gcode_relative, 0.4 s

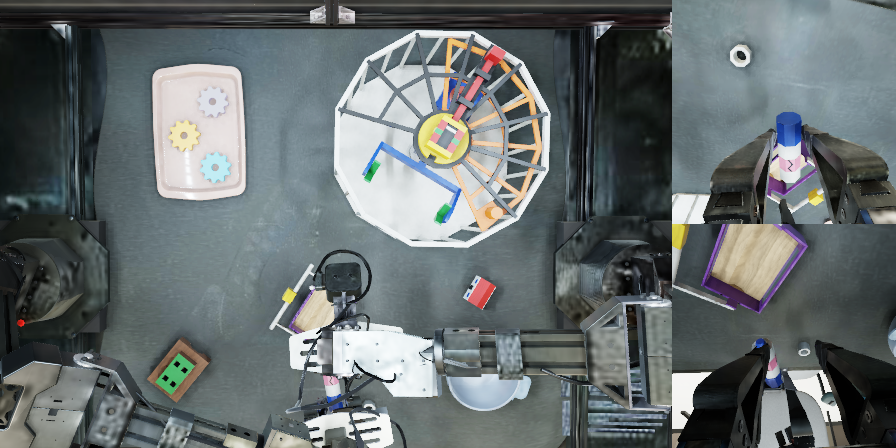R -101 -24 119, -24 -2 -97, 7 -100 1, 38. L -183 -6 100, 1 1 -100, -18 98 1, 22. Camera 113 0 897, -3 -1 -100, 0 -100 1

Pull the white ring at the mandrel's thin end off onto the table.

T1 G91 G1 X-4.8 Y13.1 Z1.4 A0.0 B0.6 C2.3 S37.6
T2 G91 G1 X0.4 Y0.1 Z-0.2 A0.0 B0.0 C0.0 S0.0
